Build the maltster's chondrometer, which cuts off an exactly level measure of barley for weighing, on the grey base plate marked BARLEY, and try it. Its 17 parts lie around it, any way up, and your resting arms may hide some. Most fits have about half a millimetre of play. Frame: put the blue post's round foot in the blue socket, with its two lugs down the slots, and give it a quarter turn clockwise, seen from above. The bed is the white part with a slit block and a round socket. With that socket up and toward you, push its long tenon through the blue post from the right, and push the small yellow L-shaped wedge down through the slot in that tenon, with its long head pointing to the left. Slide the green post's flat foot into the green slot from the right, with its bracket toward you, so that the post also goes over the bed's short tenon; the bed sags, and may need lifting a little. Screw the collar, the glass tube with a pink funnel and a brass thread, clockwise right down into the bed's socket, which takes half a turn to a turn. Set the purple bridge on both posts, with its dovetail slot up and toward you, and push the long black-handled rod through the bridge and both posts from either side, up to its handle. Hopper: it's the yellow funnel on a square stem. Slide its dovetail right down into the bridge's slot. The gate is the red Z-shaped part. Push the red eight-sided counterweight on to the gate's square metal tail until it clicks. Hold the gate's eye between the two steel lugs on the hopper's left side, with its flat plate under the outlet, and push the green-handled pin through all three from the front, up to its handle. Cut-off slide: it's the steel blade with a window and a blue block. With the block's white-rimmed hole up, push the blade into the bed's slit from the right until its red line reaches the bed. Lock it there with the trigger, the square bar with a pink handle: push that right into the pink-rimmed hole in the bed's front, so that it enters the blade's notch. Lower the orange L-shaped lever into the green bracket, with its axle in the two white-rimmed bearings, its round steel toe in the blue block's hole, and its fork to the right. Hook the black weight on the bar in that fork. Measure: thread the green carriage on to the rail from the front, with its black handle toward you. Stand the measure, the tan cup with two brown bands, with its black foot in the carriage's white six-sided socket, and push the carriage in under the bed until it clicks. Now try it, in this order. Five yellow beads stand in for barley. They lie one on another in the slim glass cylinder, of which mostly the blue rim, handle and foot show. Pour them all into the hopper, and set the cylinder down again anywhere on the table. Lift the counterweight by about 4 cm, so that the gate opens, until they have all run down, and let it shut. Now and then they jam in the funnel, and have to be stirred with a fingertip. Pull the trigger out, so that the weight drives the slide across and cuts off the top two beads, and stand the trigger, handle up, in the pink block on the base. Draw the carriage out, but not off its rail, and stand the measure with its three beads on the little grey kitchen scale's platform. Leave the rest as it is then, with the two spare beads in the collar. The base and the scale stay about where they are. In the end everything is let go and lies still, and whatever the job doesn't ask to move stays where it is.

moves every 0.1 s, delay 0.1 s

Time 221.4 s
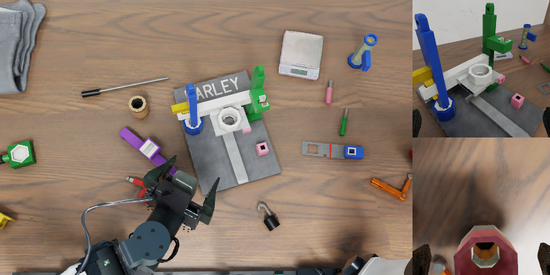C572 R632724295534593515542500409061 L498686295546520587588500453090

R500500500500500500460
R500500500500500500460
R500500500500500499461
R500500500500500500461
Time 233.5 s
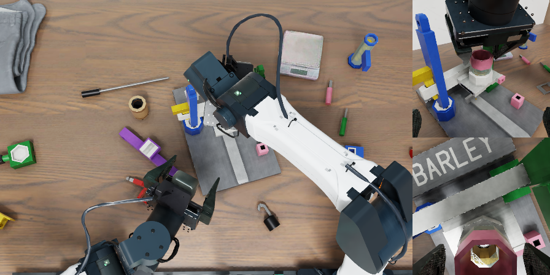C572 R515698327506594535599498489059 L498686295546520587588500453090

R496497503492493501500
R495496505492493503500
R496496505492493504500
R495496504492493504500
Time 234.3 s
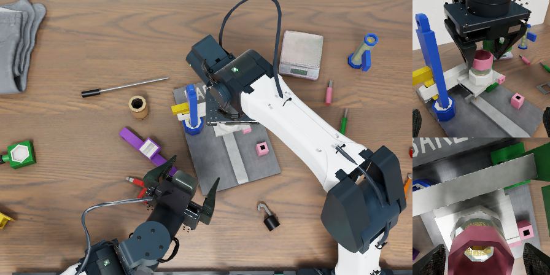C572 R515698326505598517600495502059 L498686295546520587588500453090

R495497503492493504500
R495497503491493504500
R495497503491493504500
R495497503491493505500
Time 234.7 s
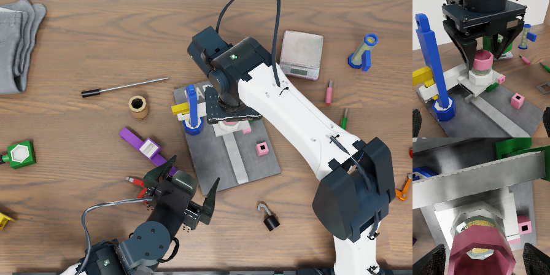C572 R515698326504600507599495509059 L498686295546520587588500453090

R494497502491493505500
R494497503494487504496
R494497503497481504500
R496497502499477504500
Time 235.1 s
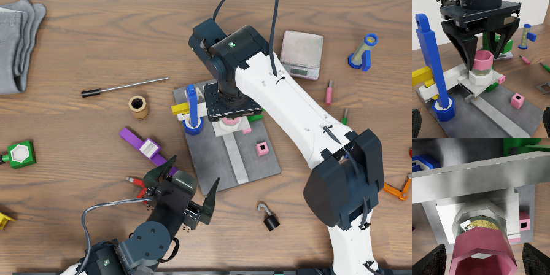C572 R514699326503600501598496520056 L498686295546520587588500453090

R497496502499475504500
R497496502499474504500
R497496502499474504500
R497496502499474503500
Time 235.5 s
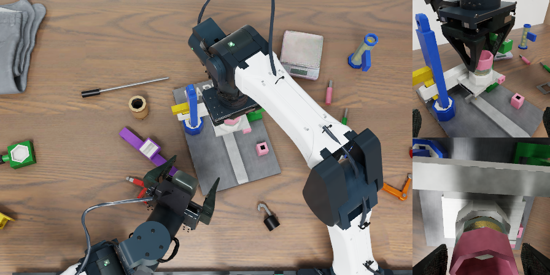C572 R514699325503600501590497543056 L498686295546520587588500453090

R497496502500473503500
R497496503500481503500
R498496503500488503500
R497496503500494503500
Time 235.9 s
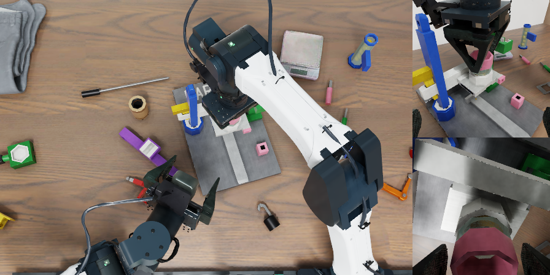C572 R515699325503600501579497561056 L498686295546520587588500453090

R497496503500497503500
R497496503500499504500
R497496503500499504500
R498497502500500503500
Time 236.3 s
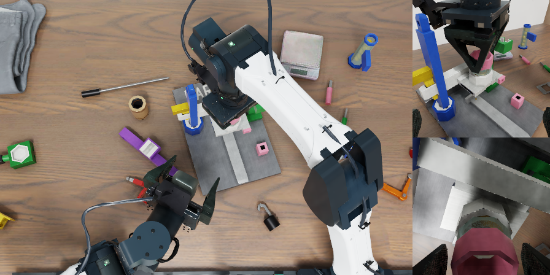C572 R515698326502600500578498563056 L498686295546520587588500453090

R498497502
R498498501
R499498501
hold
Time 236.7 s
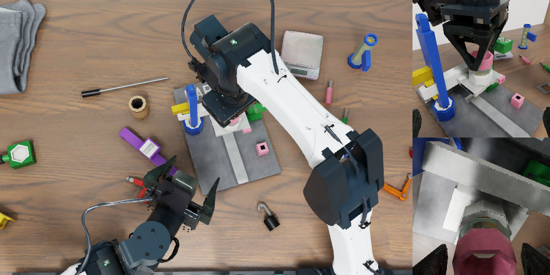C572 R514698326500600501578499563056 L498686295546520587588500453090

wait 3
R500501500
R500503501
R501503500500500499478
R501503500500500499478
